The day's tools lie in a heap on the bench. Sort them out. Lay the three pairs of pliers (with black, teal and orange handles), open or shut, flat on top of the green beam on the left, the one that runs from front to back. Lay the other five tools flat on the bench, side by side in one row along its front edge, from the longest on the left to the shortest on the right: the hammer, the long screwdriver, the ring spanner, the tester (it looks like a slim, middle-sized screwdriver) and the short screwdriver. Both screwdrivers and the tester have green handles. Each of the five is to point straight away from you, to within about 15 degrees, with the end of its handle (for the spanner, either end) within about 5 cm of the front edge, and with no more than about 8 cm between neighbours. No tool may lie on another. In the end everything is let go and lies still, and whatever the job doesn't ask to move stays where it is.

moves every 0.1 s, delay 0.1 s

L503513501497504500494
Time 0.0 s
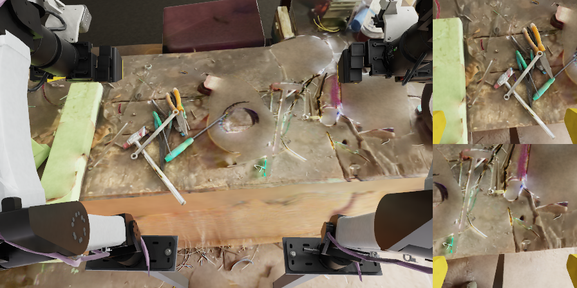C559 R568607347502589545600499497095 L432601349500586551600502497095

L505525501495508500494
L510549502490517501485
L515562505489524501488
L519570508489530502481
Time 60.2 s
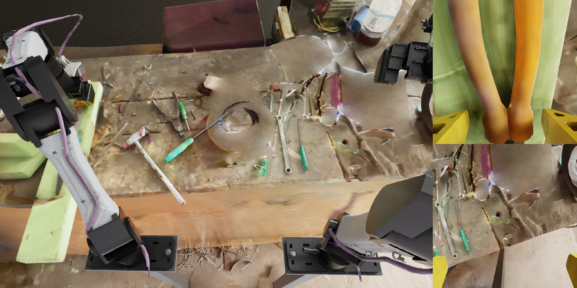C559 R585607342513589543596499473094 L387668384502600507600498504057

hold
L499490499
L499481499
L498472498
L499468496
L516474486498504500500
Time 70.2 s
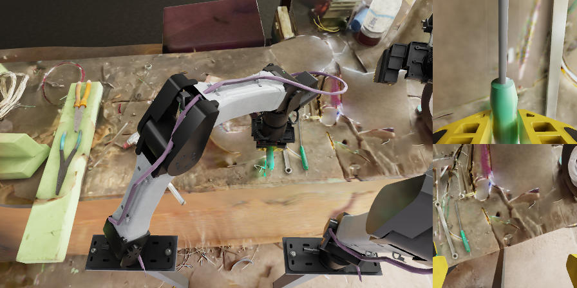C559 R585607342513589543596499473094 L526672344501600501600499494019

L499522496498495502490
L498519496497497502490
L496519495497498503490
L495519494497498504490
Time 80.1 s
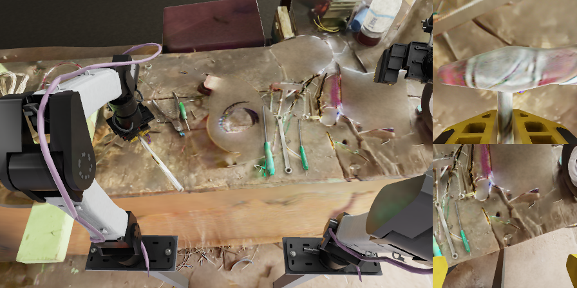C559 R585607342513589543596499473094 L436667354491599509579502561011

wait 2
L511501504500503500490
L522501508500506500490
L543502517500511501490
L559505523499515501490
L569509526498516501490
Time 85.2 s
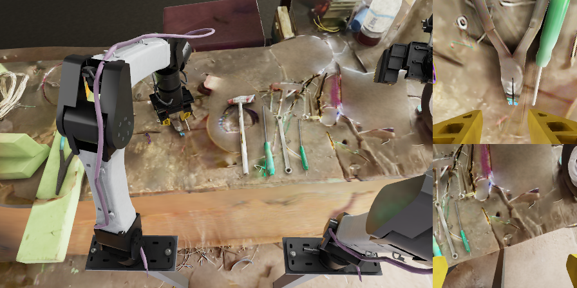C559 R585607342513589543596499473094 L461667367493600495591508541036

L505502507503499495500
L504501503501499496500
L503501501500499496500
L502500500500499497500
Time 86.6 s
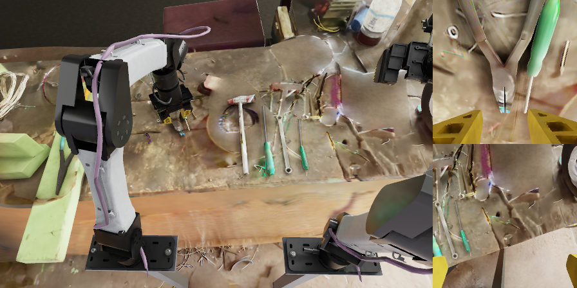C559 R585607342513589543596499473094 L462668369499600498591502542036

L495529511501501499500
L498528508
L500525506
L501515506
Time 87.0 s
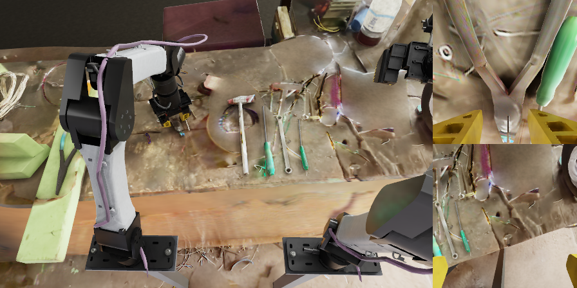C559 R585607342513589543596499473094 L460676371499600498590502543036

L501508506
L500504504
L500503502
L499503501
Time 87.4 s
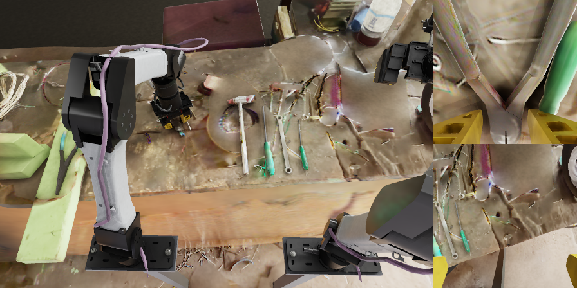C559 R585607342513589543596499473094 L460678372500600499591501542036

L499502500
hold
hold
L500500500499500501464
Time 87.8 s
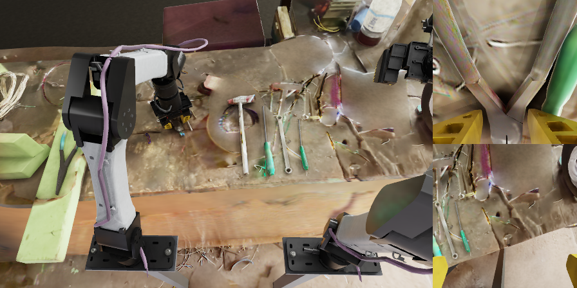C559 R585607342513589543596499473094 L460679372500600499591501542036

L500500500499500501464
L500499500500500500473
L501499501500500500473
L501500501500500500473
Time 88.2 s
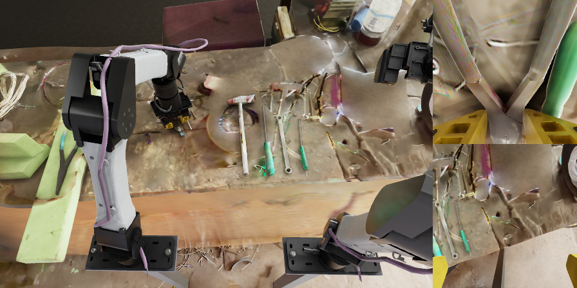C559 R585607342513589543596499473094 L460679372500600499591501542029

L501493501
L501487501
L501478505
L502470508
L503465513
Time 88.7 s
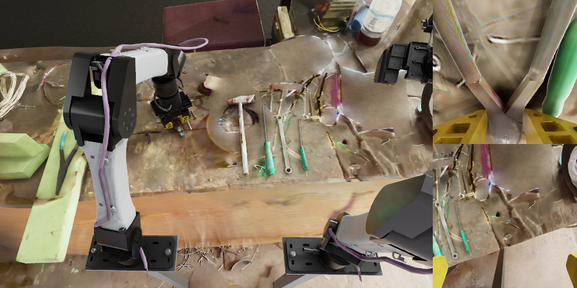C559 R585607342513589543596499473094 L460677372500600497591502542029

L503464514
L501473507
L500483501
L499489497
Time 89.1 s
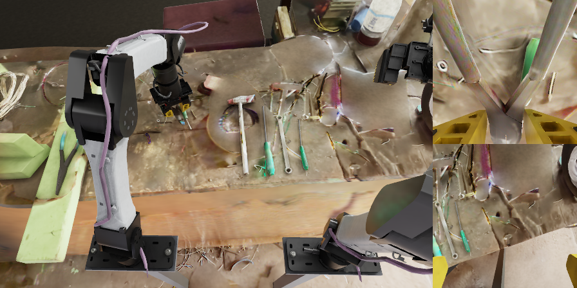C559 R585607342513589543596499473094 L461670376500600499591500542029

L500490499
L500489502
L500489503
L501489504503500500490
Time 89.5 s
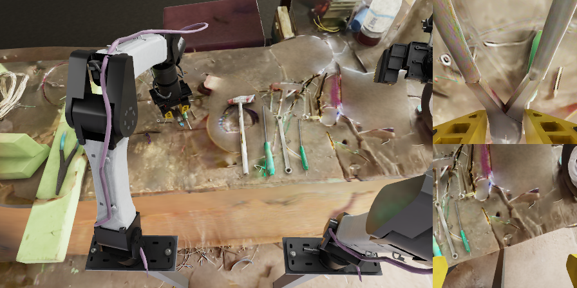C559 R585607342513589543596499473094 L461670375500600496591502542029

L501490504503500500490
L501491503503500500490
L500493502
L500494501
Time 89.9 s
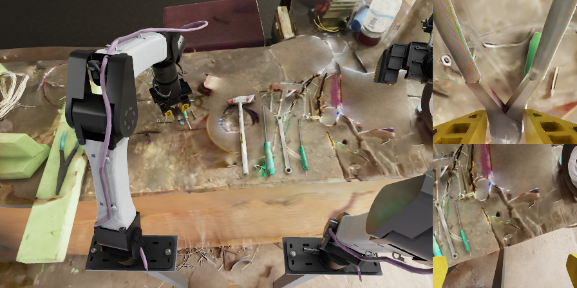C559 R585607342513589543596499473094 L461669375500600497591502542029

L499494501
L499494501
L499495501
L500498500
hold
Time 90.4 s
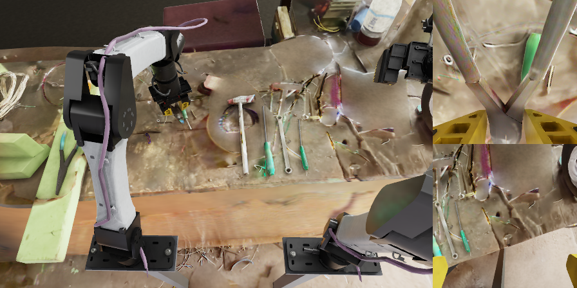C559 R585607342513589543596499473094 L461667376500600499591500542029

L499502500
L499502500
L499502500
L499502500
L499502500
L499502500
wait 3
L492501490500501500490
L484500480500503500490
L468498460500506500490
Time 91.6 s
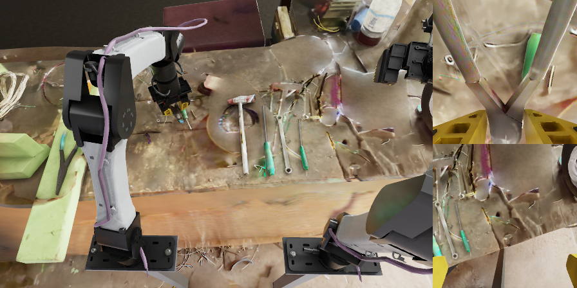C559 R585607342513589543596499473094 L460668374500600498591501541029

L456493450501508499490
L449490445503511499490
L448490445503513499490
L450494444503515499490
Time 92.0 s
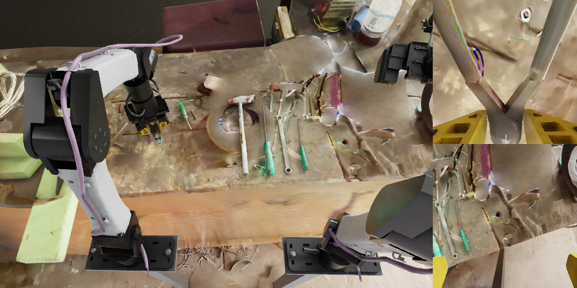C559 R585607342513589543596499473094 L445666356500600496593502538029

L451497443502517499490
L451498441501518499490
L451498441501519498490
L451498439500520498490
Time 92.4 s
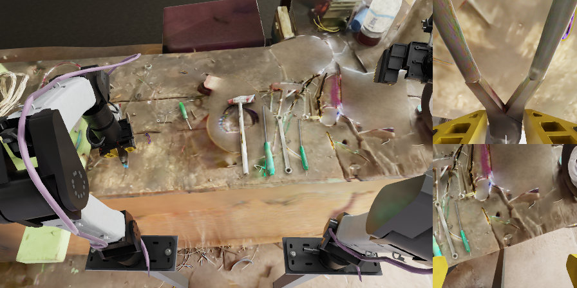C559 R585607342513589543596499473094 L427663337500600499595500530029

L453499436499521498490
L455500435498522497490
L457500436498524496490
L459501439499525496490
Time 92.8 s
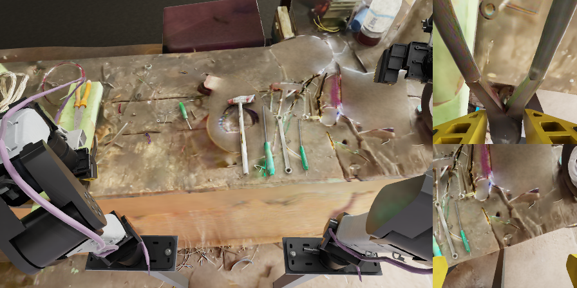C559 R585607342513589543596499473094 L407661316498600500597502523029

L462502442500525495490
L466506452501524495490
L469510461502523495490
L479518480503519497490
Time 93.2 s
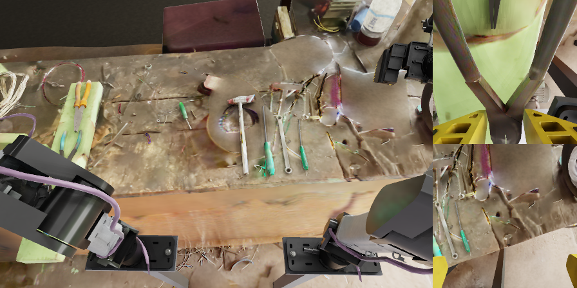C559 R585607342513589543596499473094 L393662296501600497599500512028

L487524495504515498490
L493519504504511499490
L500515506504507498490
L503510506504504497490
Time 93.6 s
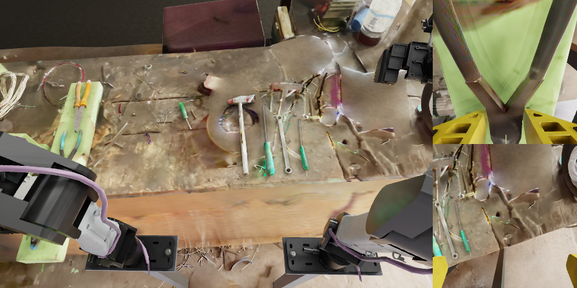C559 R585607342513589543596499473094 L387666291500600496600500499028

L504508506504503497490
L505507505504502496490
L506507505503502496490
L506507505503501496519
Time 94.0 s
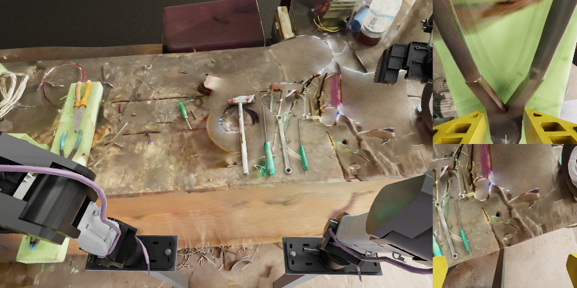C559 R585607342513589543596499473094 L387666291499600496600501497028

L505505505503500497519
L503503505503500498517
L503503502
L503502500
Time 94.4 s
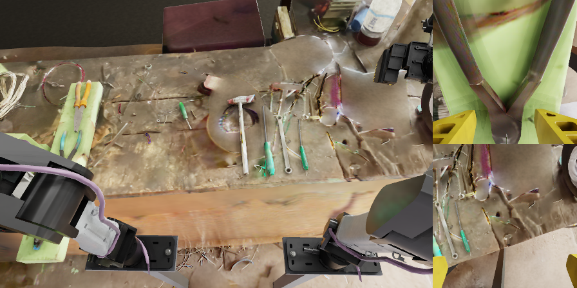C559 R585607342513589543596499473094 L387667293501600500600499496046

L502502499
L502501499
L501501499
hold
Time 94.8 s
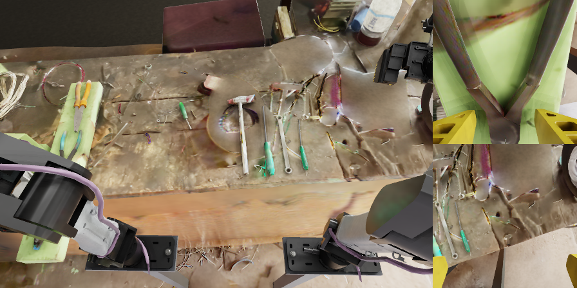C559 R585607342513589543596499473094 L388668293502600500600498496046

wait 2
L501490499
L500481499
L500470499
L497461500
L510464514498498502500
L525470527497496501500
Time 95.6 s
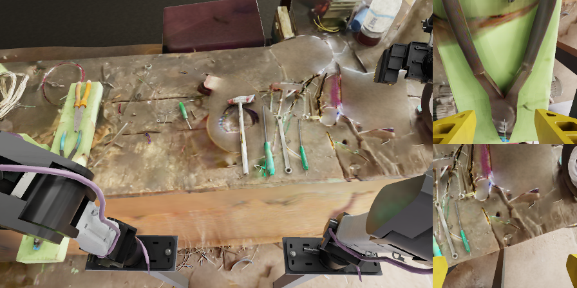C559 R585607342513589543596499473094 L388662293503600500600497496046

L542482544495493500500
L549489551494489500500
L551495554492484501500
L551499554492481502500
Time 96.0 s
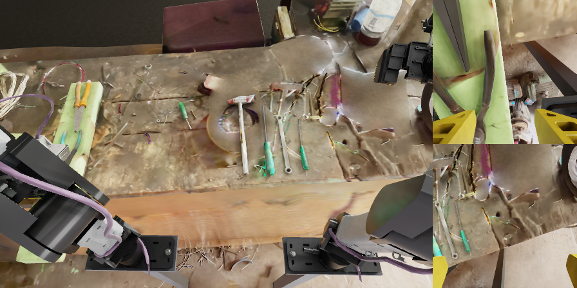C559 R585607342513589543596499473094 L401657310503600497600497491046

L549501554491478502496
L546501557492477503500
L543499561494477505500
L545499563495478504500
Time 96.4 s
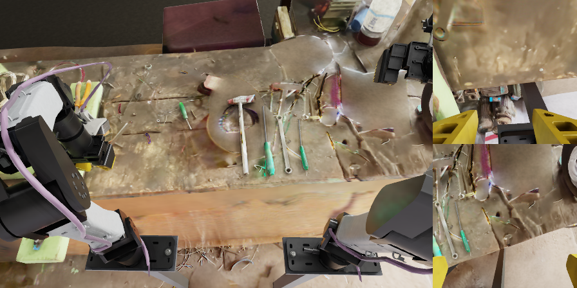C559 R585607342513589543596499473094 L420659328504599487600496498043

L547499563496479503500
L548499563495480502500
L549499561495481502495
L550499560494482501495
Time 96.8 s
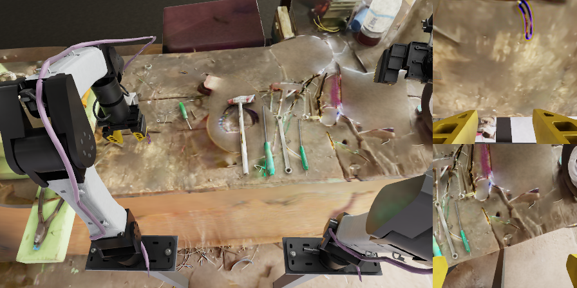C559 R585607342513589543596499473094 L436661350503598482599498510042

L551500558494483501500
L551500556493484500500
L547503551493485500500
L544505545493486499500
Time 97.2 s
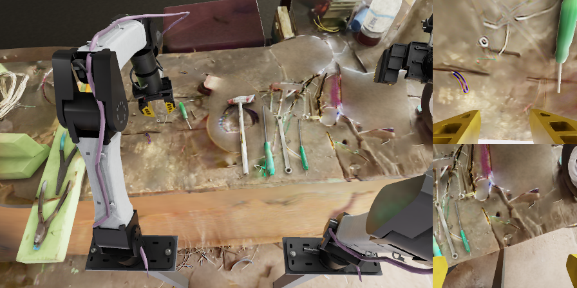C559 R585607342513589543596499473094 L454663372506598480598498521039

L529509530494489500500
L517513517494492500500
L506508502494494501500
L502502498496496502500
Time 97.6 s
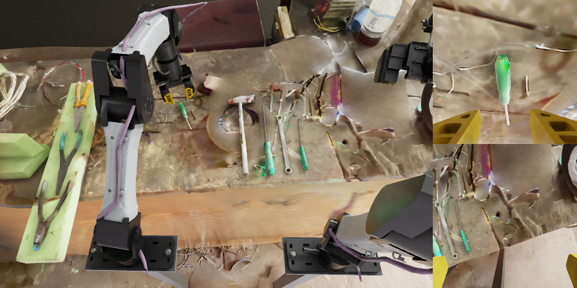C559 R585607342513589543596499473094 L464668385510597479596497529039

L501498496498497502500
L500496498
L501496498
L501496498
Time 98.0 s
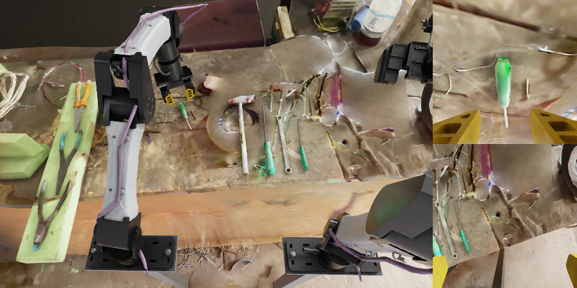C559 R585607342513589543596499473094 L464668384510597477595498531039

L500497499
L500497499
L500497500
L499497501
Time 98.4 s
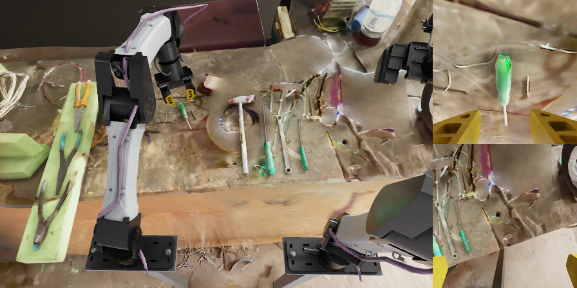C559 R585607342513589543596499473094 L464668384509597476595499532039

L499497501
L499498502
L500498501
hold
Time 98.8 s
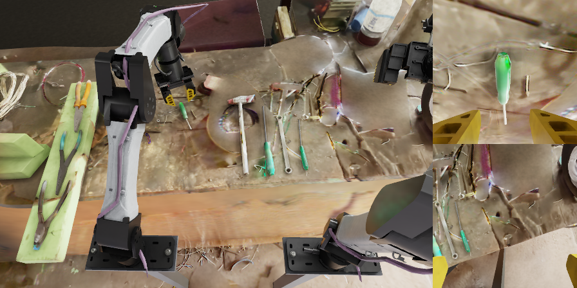C559 R585607342513589543596499473094 L464668384509597476595499532039

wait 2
L500506499499501500500
L501513497
L502522494498501500500
L503530492
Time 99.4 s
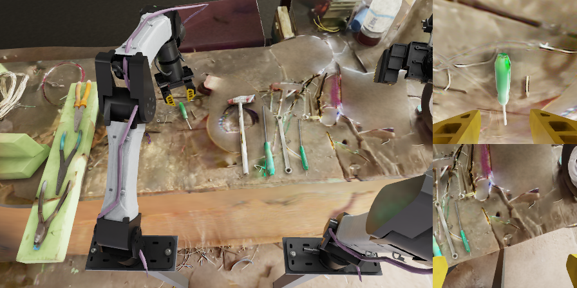C559 R585607342513589543596499473094 L464669383509596475595500532039

L503526496499501500500
L503521500
L503512504
L501510502
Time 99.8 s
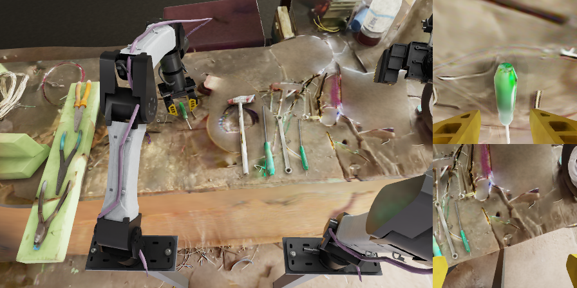C559 R585607342513589543596499473094 L465676381508596472595501531039

L501505502
L500504502
L500504500
L500503500
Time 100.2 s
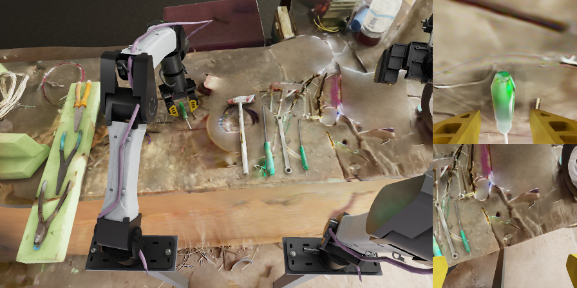C559 R585607342513589543596499473094 L465678381508596473595501531039

L500502500
hold
L500500500500500500462
L500500500500500500462
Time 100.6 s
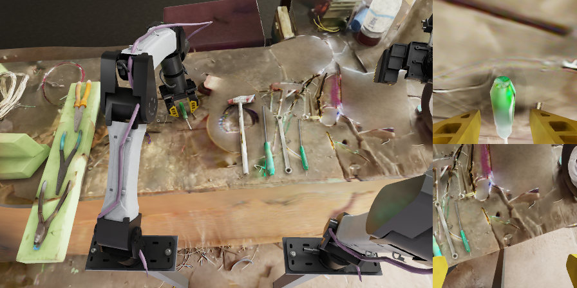C559 R585607342513589543596499473094 L465678381508596473595501531027

L500500499500500500485
L500500499500500500488
L500499499500500500487
L500499499500500500487
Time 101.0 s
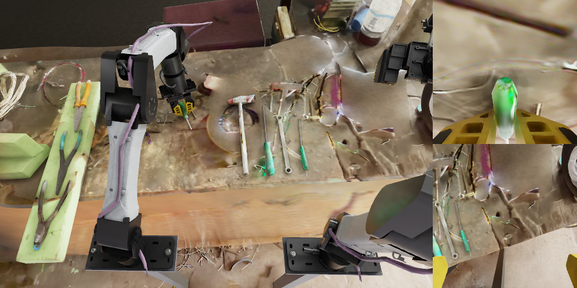C559 R585607342513589543596499473094 L465679381508596473595500531014

L500493499
L500486499
L499478495
L498470492
L498464491
L497464488
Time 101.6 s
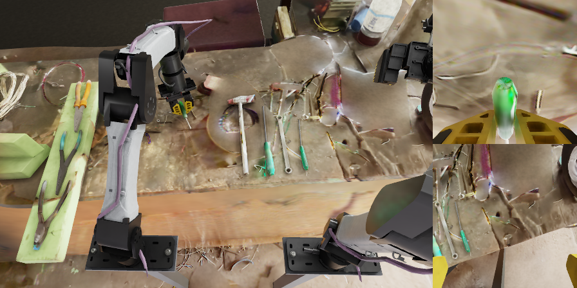C559 R585607342513589543596499473094 L465675380508596473595500531014

L498476489
L498488490
L498497493497500501490
L499499494497500500490
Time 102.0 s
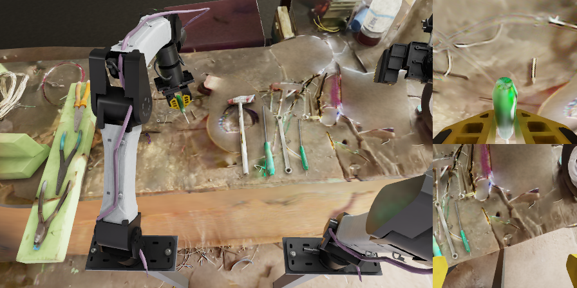C559 R585607342513589543596499473094 L465667379509596475595499531014

L499499496
L499499496
L499499497
L499499498
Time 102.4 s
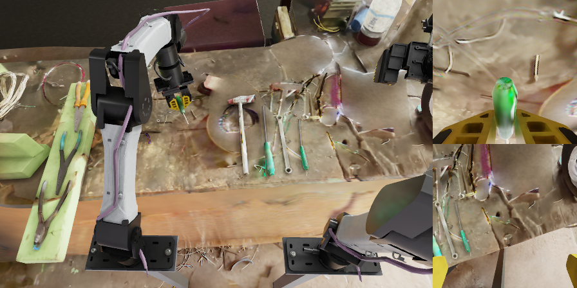C559 R585607342513589543596499473094 L465667378509596474595500531014

hold
hold
hold
hold
